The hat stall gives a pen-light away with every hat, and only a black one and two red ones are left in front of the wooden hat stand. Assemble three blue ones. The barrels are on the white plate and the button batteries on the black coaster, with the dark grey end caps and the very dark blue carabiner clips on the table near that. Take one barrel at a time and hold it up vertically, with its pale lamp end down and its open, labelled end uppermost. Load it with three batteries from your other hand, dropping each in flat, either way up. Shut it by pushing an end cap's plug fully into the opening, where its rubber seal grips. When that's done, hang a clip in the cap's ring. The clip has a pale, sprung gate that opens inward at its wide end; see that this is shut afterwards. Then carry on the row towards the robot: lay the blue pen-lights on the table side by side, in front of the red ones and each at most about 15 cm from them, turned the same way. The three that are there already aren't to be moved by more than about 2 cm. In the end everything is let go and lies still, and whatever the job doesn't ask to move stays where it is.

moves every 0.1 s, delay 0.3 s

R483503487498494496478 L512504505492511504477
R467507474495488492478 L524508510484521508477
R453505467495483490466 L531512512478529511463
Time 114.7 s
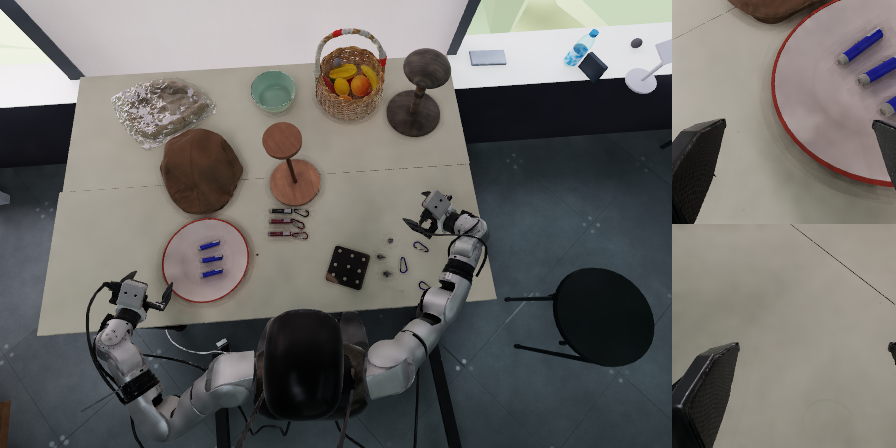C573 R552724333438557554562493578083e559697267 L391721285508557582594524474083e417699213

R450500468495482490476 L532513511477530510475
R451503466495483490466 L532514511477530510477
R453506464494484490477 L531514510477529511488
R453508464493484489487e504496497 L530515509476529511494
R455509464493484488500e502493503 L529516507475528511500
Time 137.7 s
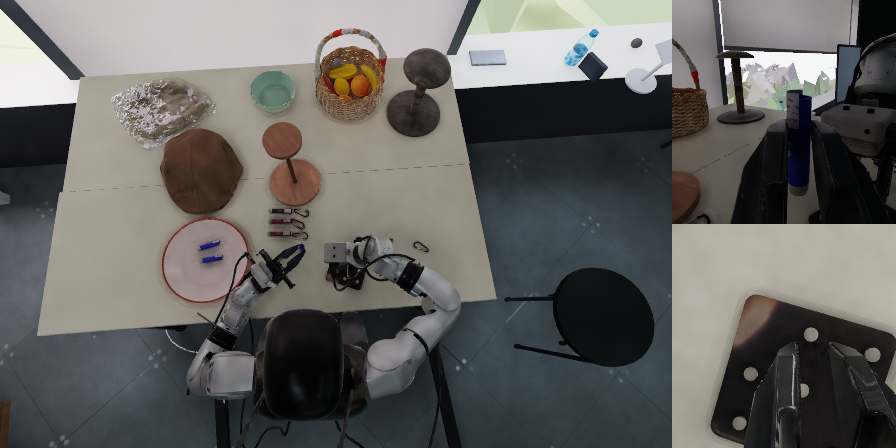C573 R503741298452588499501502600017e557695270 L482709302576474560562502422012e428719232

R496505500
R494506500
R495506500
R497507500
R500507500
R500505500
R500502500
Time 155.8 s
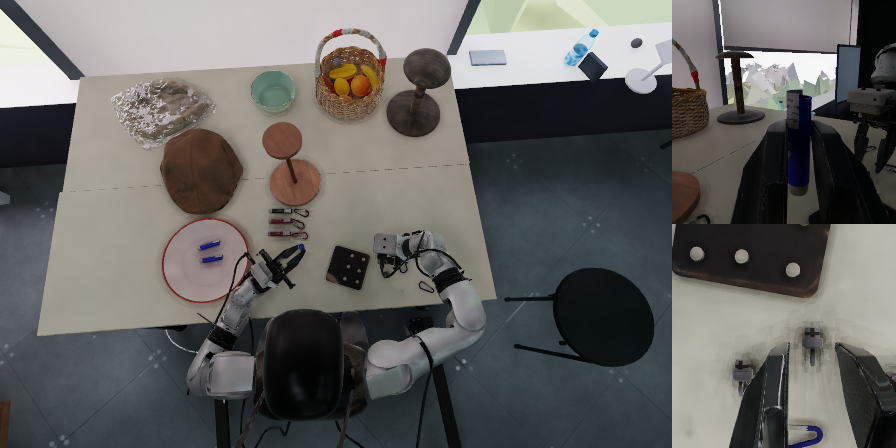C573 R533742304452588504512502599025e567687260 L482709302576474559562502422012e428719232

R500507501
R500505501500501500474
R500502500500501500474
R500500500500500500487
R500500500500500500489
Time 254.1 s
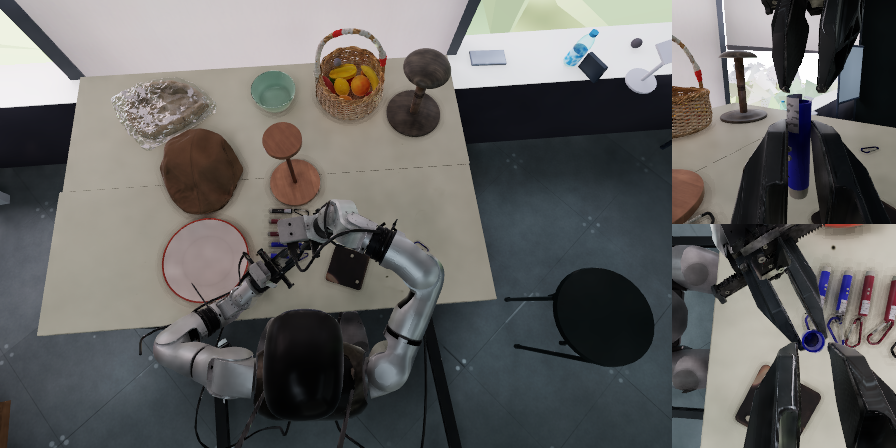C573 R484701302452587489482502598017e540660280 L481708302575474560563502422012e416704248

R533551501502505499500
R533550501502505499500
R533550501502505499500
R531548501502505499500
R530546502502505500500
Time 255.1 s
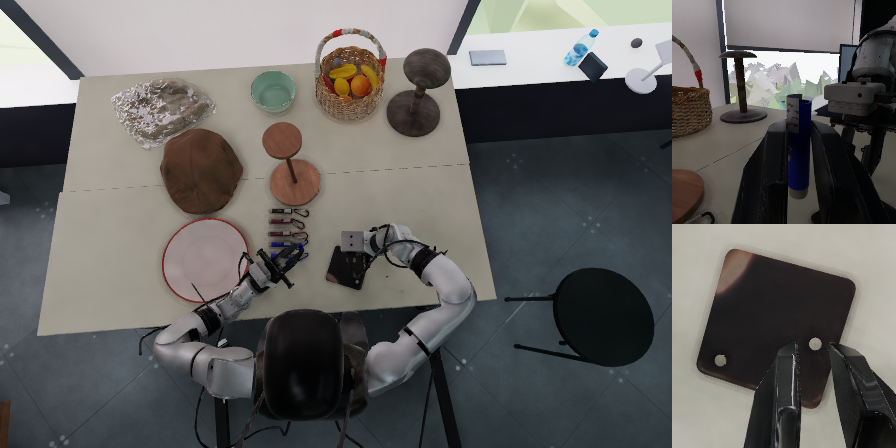C573 R514739304451587498502503600017e559676272 L481708302575474560563502422012e416704248

R500502498
R500502498
R500501498
R499501498
hold
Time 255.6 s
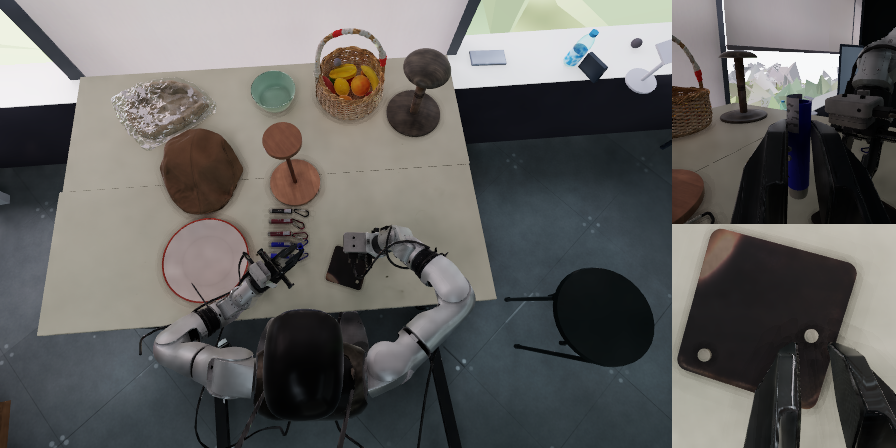C573 R515741304451587499501502600017e559678272 L481708302575474560563502422012e416704248

hold
R498503500
R496505501
R494506501
R495506501
R498506501
R500507501
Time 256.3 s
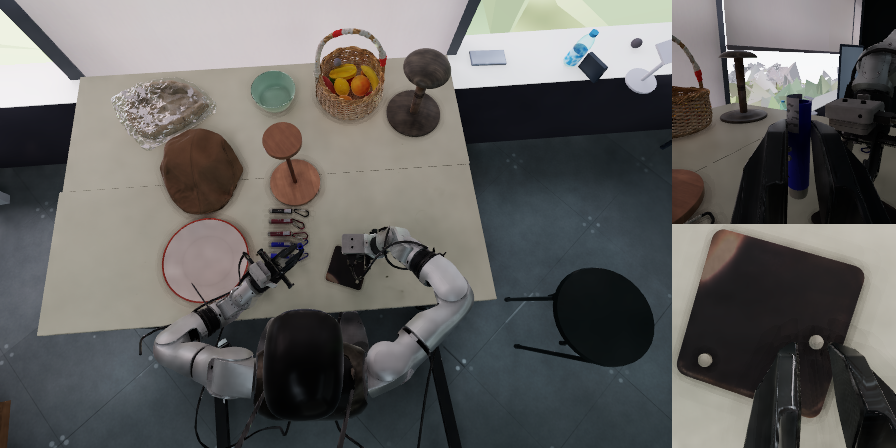C573 R513742304451587497500503600017e558679273 L481708302575474560563502422012e416704248

R501504501
R500502501
R500501501501500500494
R500501501500500500494
R500500500500500500484
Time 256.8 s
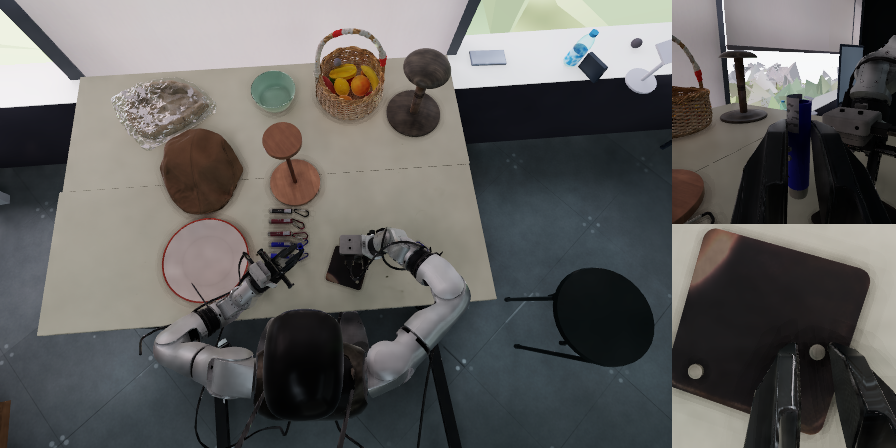C573 R512744304451587498500503600017e557680273 L481708302575474560563502422012e416704248

R500500499499500499487
R500500498499500499493
R502501500500500499493
R501500500500500500493
R501500500
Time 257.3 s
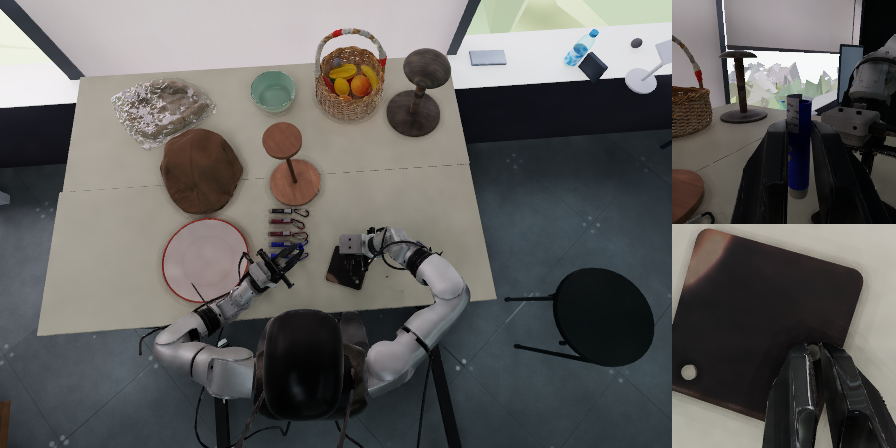C573 R512744305451587499501502600007e557680273 L481708302575474560563502422012e416704248

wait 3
R498481500
R495461500500499500493
R483445500500496500493
R470441498500493502493
R465442497499492501493
R464442496499492501493
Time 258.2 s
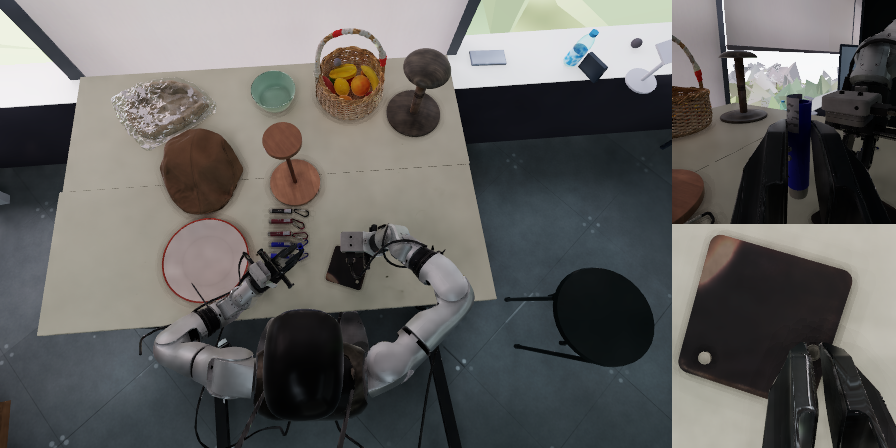C573 R513737305453588499500501600007e557676273 L481708302575474560563502422012e416704248

R464442497499493501493
R465441498499493502494
R465451498499494502494
R464459498500495502493
R466480497500498502493
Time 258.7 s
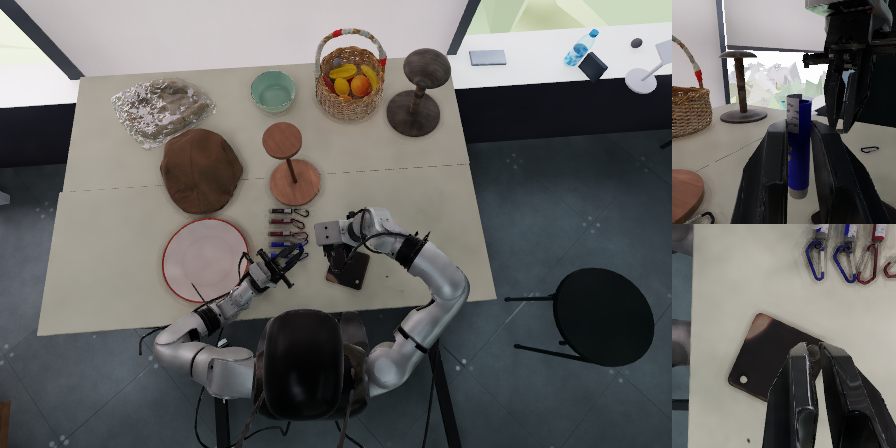C573 R499712303454589492486502599007e551664276 L481708302575474560563502422012e416704248

R468494497e480503510
R480499499e489506507
R489497501
R497494504503501502493
R497496503
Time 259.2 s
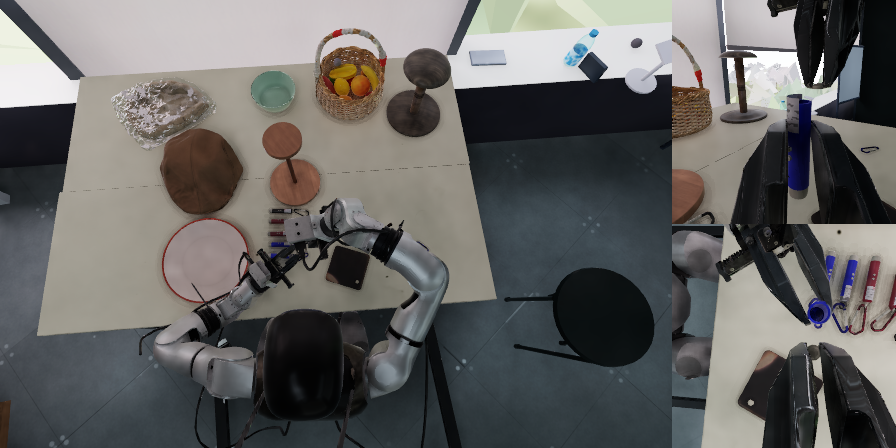C573 R485702301455588487480504598007e541659279 L481708302575474560563502422012e416704248

R497496502
R497497502
R498497502
R498498501
hold
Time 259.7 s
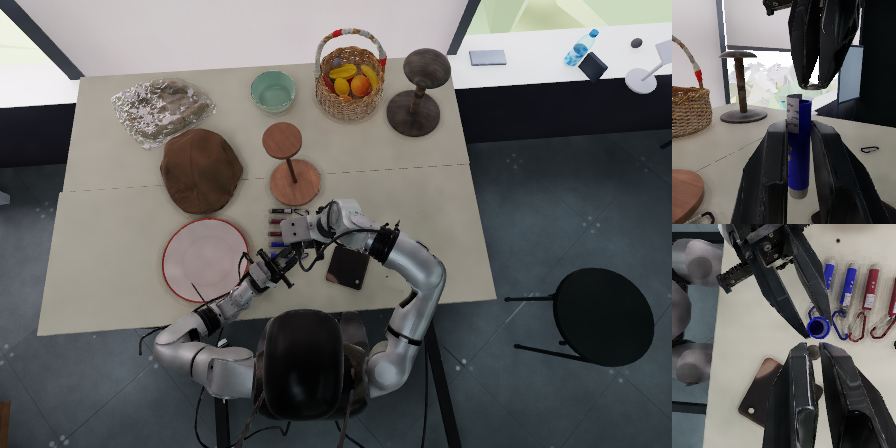C573 R484702301454588488481503598007e540660280 L481708302575474560563502422012e416704248

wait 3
R497501500
R495502499
R495503499
R495503499
R494504499
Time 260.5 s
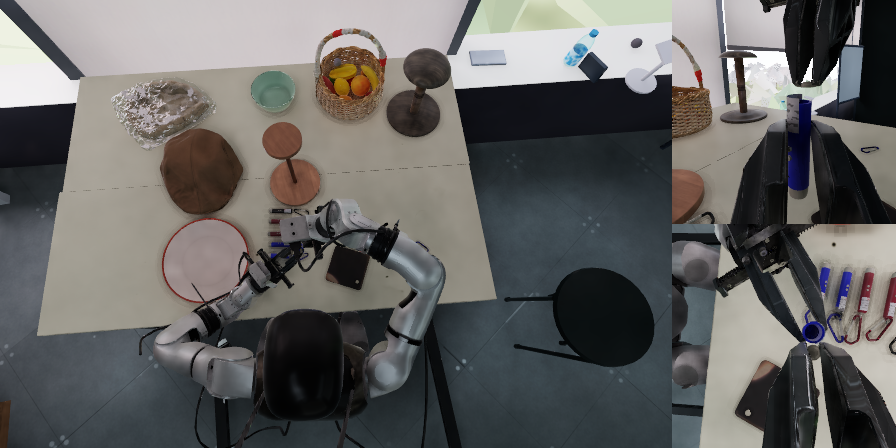C573 R482701301453588489480502598007e539660280 L481708302575474560563502422012e416704248

R495504498
R498503498
R500502498
R500502498
R500502498
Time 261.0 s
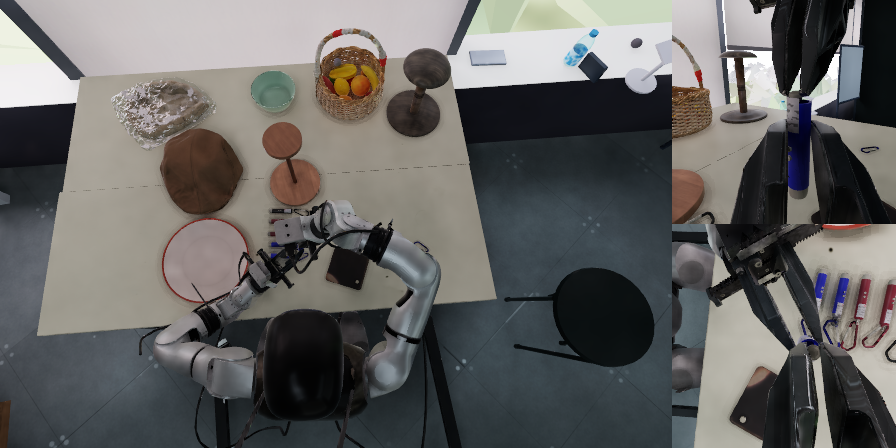C573 R480702302453588490480500598007e538661281 L481708302575474560563502422012e416704248

R500502498
hold
hold
hold
hold
hold
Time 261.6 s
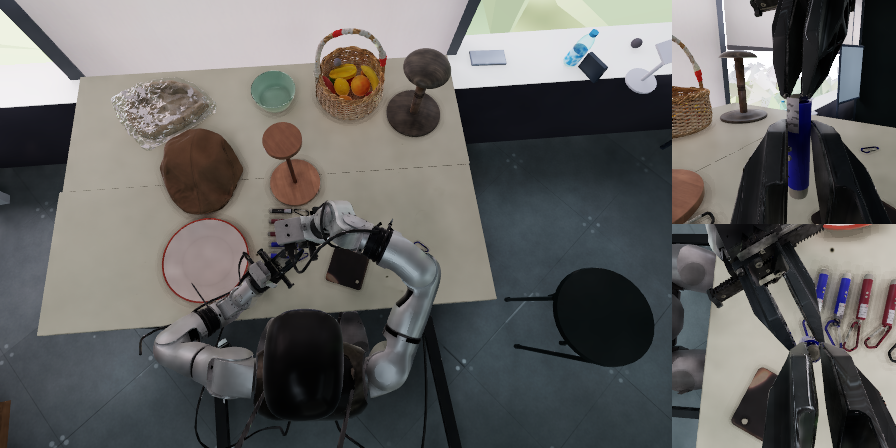C573 R480703301453588490481501598007e538661281 L481708302575474560563502422012e416704248

R500500499
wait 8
R500500500500500500514
R500500500500500500511
R500500500500500500508
hold
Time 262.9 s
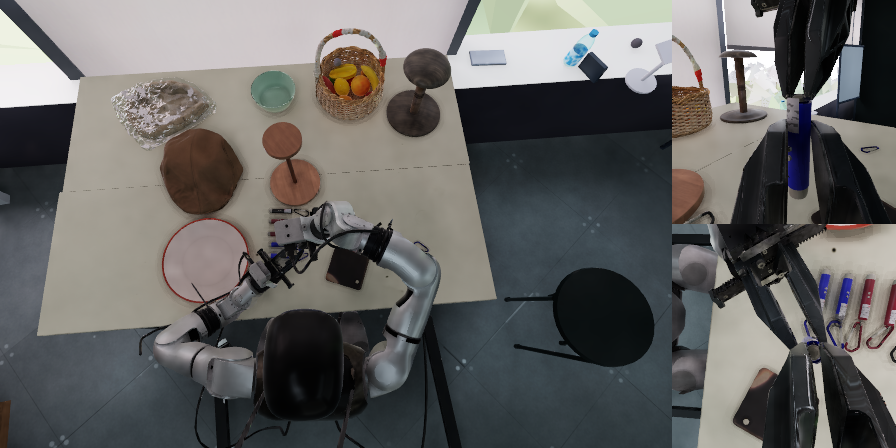C573 R480703301453588489481502598008e538661281 L481709302575474561563502422012e416704248

hold
hold
R518498501
R536495502500501500500
R545514494500504500500
R541535484500505499500
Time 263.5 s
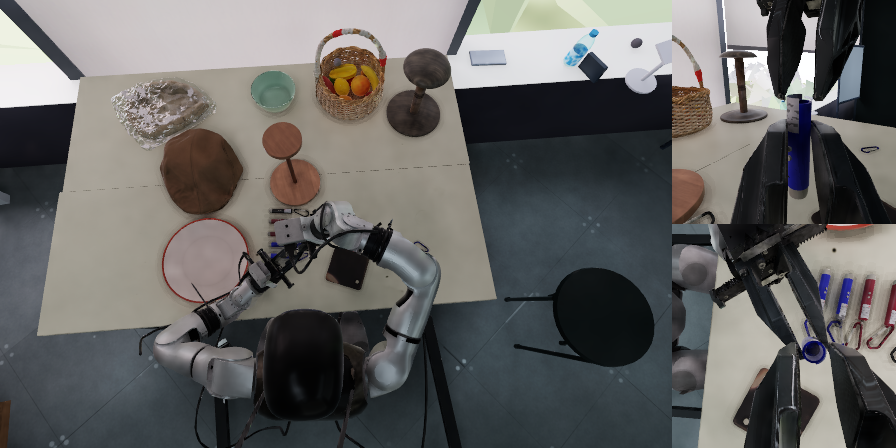C573 R481703301453588489481502598017e539661280 L481708302575474561563502422012e416704248

R537549476500505498500
R534548474500504499500
R533548475500504500500
R534548476501504500500
R533548479502504500500
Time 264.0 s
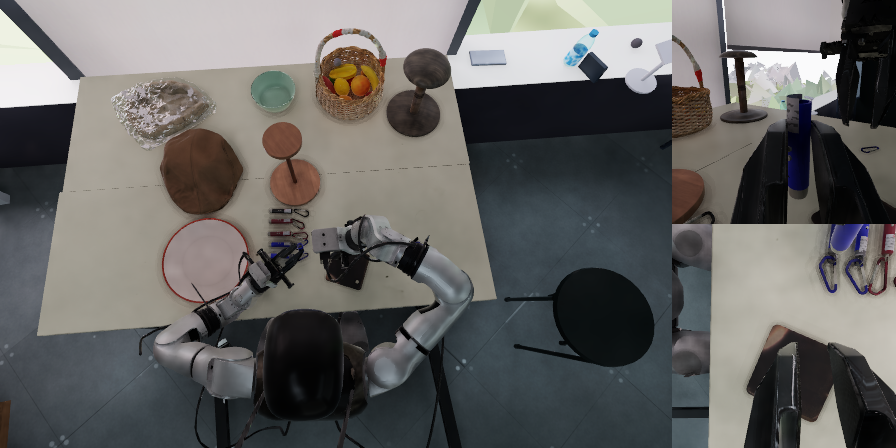C573 R501716296452588493492503600017e556666272 L481708302575474561563502422012e416704248

R532547480502504500500
R522539486
R514532491
R506519496
R503510498
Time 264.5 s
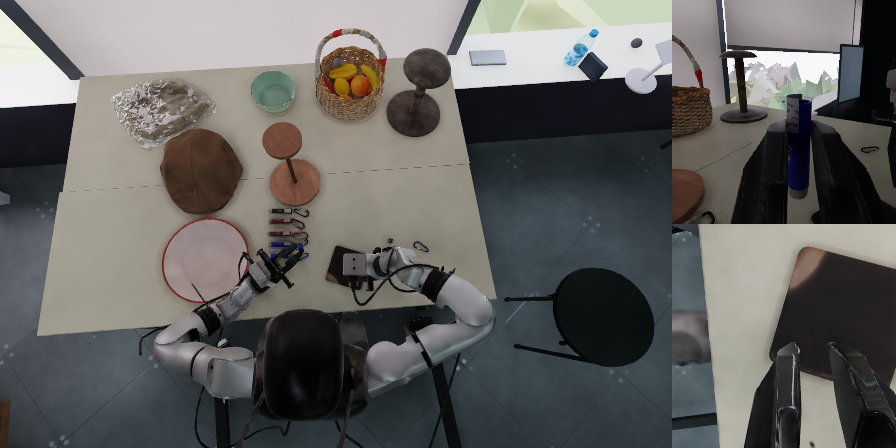C573 R515734289452588498502503600017e566673262 L481708302575474561563502422012e416704248

R501503498
R500502497
R500502496
R500502496
R500502496
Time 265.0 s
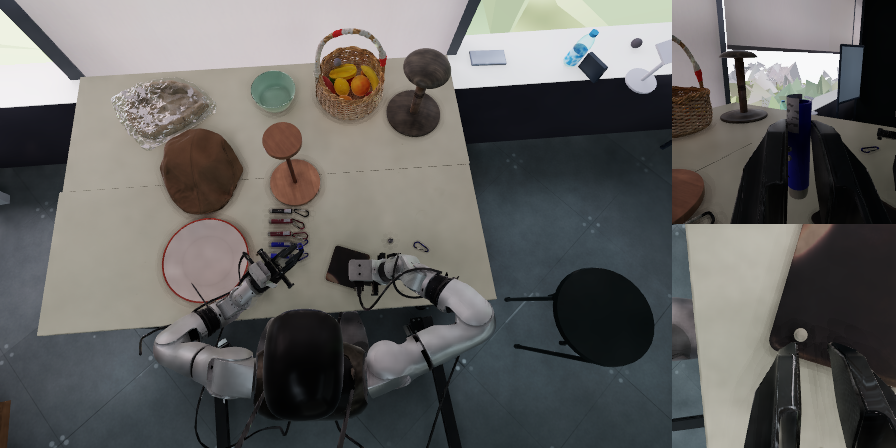C573 R518740288452588500501501600017e567675261 L481708302575474561563502422012e416704248

R500501498
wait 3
R497503499
R495505498
R494507497
R495507498
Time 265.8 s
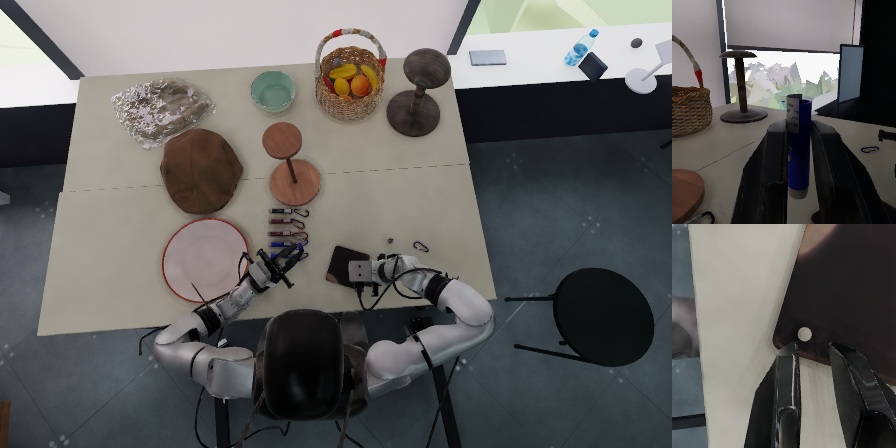C573 R518741287452588499501501600017e567675261 L481708302575474561563502422012e416704248

R497504498
R499504499
R500506500
R500505500
R500503501
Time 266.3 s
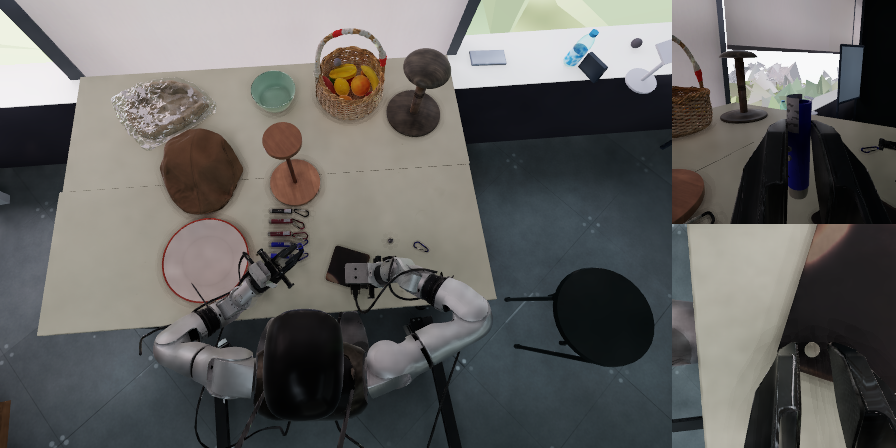C573 R516743286452588499500501600017e566677263 L481708302575474561563502422012e416704248

R501501501500501500494
R501501501500501500494
R501500501500500500485
R501500500500500500487
R500500500500500499494
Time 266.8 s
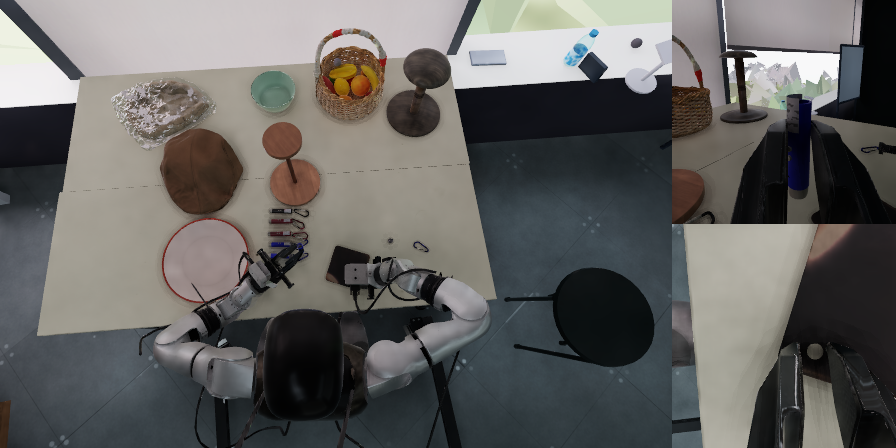C573 R516744286452588499501502600012e566678263 L481708302575474561563502422012e416704248

R500500500500500499494
R500500500500500500494
hold
hold
hold
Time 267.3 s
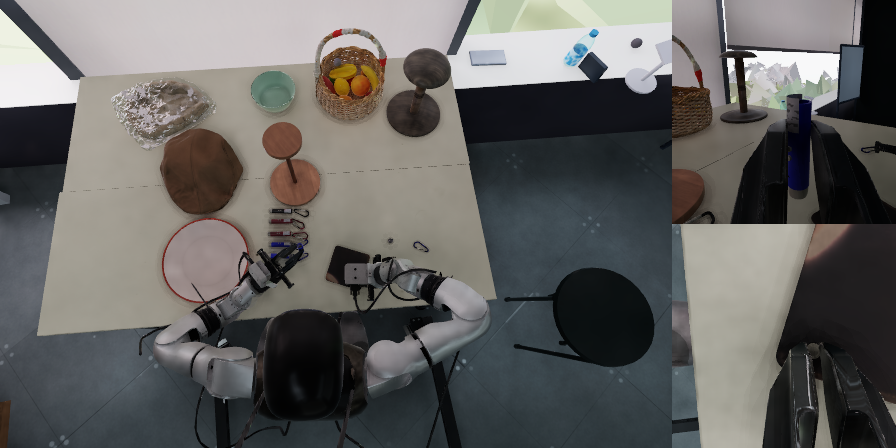C573 R516744287452588499501501600007e566677263 L481708302575474561563502422012e416704248

hold
R498483502
R496465503
R485452510500497500494
R476451513499495500494
R471452517498494500494
R471452519498495501494
R472452522499496501494
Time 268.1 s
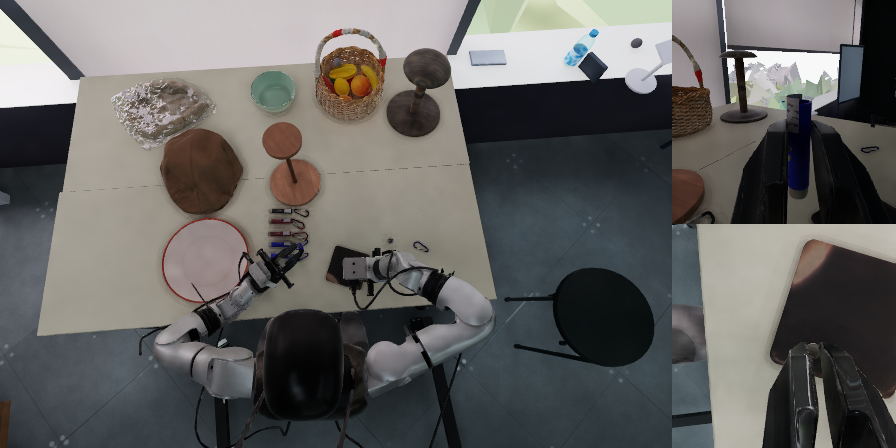C573 R511731289453588498496500600007e564672264 L481708302575474561563502422012e416704248

R471451523499496501494
R471450524500495501494
R470450524500495501494
R471459520501497501494
R471470516501498501494
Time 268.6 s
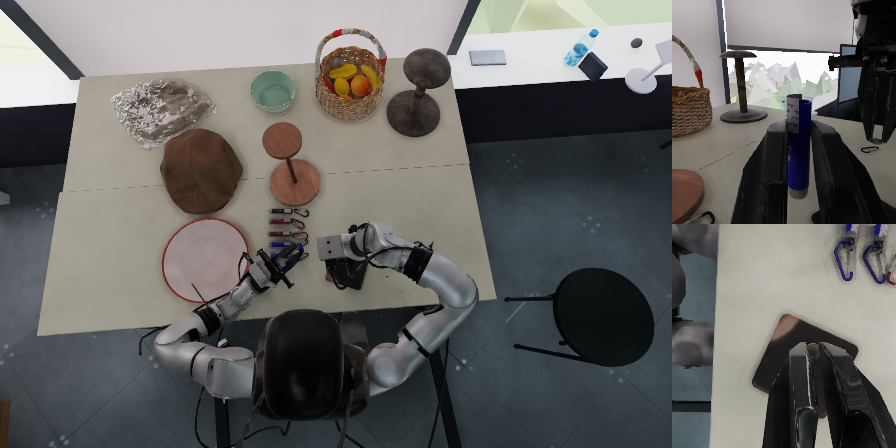C573 R500713296454588491486502599007e555666273 L481708302575474561563502422012e416704248

R473486509e477499511
R473496504
R483498502502502502494
R492496503503502501494
R498495503
